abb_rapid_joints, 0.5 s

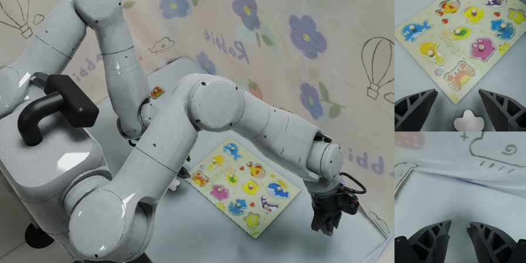R joints 27 -102 -125 -85 -99 19 -28, 476 -408 127, 9 -41 -91, -97 -24 1, 26. L joints -34 -83 59 -129 -143 -13 30, 323 3 73, 38 -28 -88, -63 -78 -2, 55. Camera -77 -540 1112, 39 48 -79, 77 -63 0
T_ROB_R: MoveAbsJ [27.3,-102.2,-124.7,-84.7,-99.1,19.0,-27.8], vmax, fine, tool0;
T_ROB_R: g_MoveTo 26.0;
T_ROB_L: MoveAbsJ [-33.6,-82.6,58.6,-128.8,-142.7,-13.2,30.0], vmax, fine, tool0;
T_ROB_L: g_MoveTo 55.0;

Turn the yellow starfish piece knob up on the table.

T_ROB_R: g_MoveTo 26.4;
T_ROB_L: MoveAbsJ [-26.4,-88.3,73.2,-136.6,-116.6,-42.2,38.1], vmax, fine, tool0;
T_ROB_L: g_MoveTo 56.2;
